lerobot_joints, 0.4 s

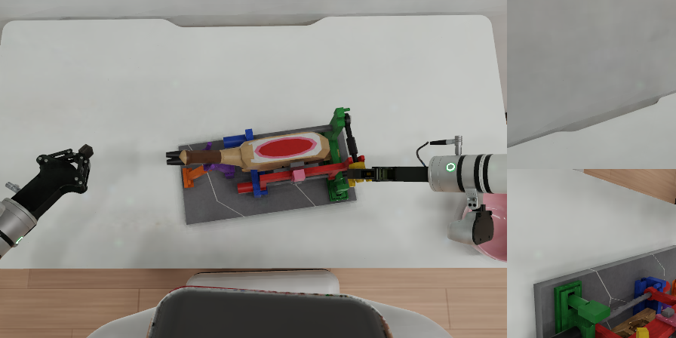R joints 8 85 -100 -80 97 71 169, 291 -185 148, 16 70 -70, -14 72 68, 29. L joints 28 -97 84 94 -111 -52 -274, 322 298 221, 78 -46 -42, -51 -86 -1, 0. Camera 145 3 861, 22 1 -98, -2 -100 -2
{"right_j1.pos": 8.0, "right_j2.pos": 84.9, "right_j3.pos": -100.4, "right_j4.pos": -79.6, "right_j5.pos": 96.7, "right_j6.pos": 71.5, "right_j7.pos": 168.9, "right_grip.pos": 49, "left_j1.pos": 27.7, "left_j2.pos": -96.6, "left_j3.pos": 84.0, "left_j4.pos": 93.5, "left_j5.pos": -111.5, "left_j6.pos": -51.7, "left_j7.pos": -274.2, "left_grip.pos": 0}

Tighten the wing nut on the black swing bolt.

{"right_j1.pos": 15.4, "right_j2.pos": 91.2, "right_j3.pos": -96.0, "right_j4.pos": -43.7, "right_j5.pos": 110.4, "right_j6.pos": 85.4, "right_j7.pos": 142.2, "right_grip.pos": 0, "left_j1.pos": 27.7, "left_j2.pos": -96.6, "left_j3.pos": 84.0, "left_j4.pos": 93.5, "left_j5.pos": -111.5, "left_j6.pos": -51.7, "left_j7.pos": -274.2, "left_grip.pos": 0}
